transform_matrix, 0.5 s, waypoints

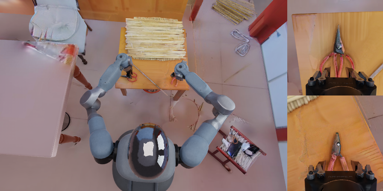R 596 -237 473, 20 -7 -98, -35 -94 0, 64. L 596 152 472, 5 -13 -99, 100 -3 5, 38. Camera 48 17 1706, 29 2 -96, 6 -100 0
right matrix: 0.917 -0.347 0.196 0.596 -0.338 -0.938 -0.074 -0.237 0.210 0.002 -0.978 0.473; gripper: 0.064
left matrix: 0.040 0.998 0.046 0.596 0.991 -0.033 -0.129 0.152 -0.127 0.051 -0.991 0.472; gripper: 0.038

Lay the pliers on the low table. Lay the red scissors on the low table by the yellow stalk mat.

right matrix: 0.883 -0.347 0.316 0.572 -0.340 -0.937 -0.081 -0.238 0.324 -0.036 -0.945 0.540; gripper: 0.065
left matrix: 0.053 0.984 0.169 0.572 0.990 -0.029 -0.141 0.152 -0.134 0.175 -0.975 0.539; gripper: 0.039
